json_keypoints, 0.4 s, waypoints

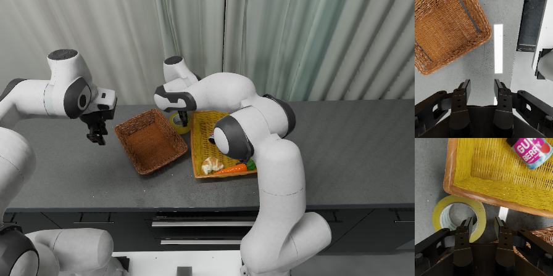R 606 4 91, 1 -3 -100, -97 -24 0, 37. L 367 264 283, 1 3 -100, -100 -3 -1, 38. Camera -218 -88 982, 62 -1 -78, -4 -100 -1
{"right": {"points": [604.8, 7.4, 210.7, 633.2, 10.5, 90.7, 578.0, -2.9, 90.7]}, "left": {"points": [366.1, 260.5, 402.5, 338.2, 262.9, 282.2, 396.4, 264.8, 282.8]}}

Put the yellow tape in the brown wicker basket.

{"right": {"points": [607.9, -0.6, 271.3, 635.4, 6.3, 151.2, 579.9, -7.6, 151.3]}, "left": {"points": [417.9, 214.0, 381.4, 388.3, 212.7, 261.6, 446.0, 217.1, 261.3]}}
